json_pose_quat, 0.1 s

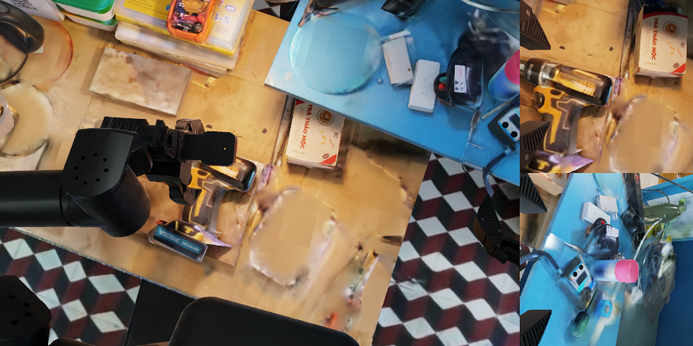R 382 -336 296, 80 22 -56, 29 -96 3, 108. L 319 168 164, 15 -14 -98, -98 -16 -13, 85. Camera 157 12 1169, 17 4 -98, 25 -97 0
{"right": {"position": [0.382, -0.336, 0.296], "rotation": [0.055, -0.874, -0.135, -0.464], "gripper": 0.108}, "left": {"position": [0.319, 0.168, 0.164], "rotation": [0.006, 0.755, -0.647, 0.105], "gripper": 0.085}}

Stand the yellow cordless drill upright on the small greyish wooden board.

{"left": {"position": [0.323, 0.156, 0.159], "rotation": [-0.001, 0.742, -0.665, 0.089]}}
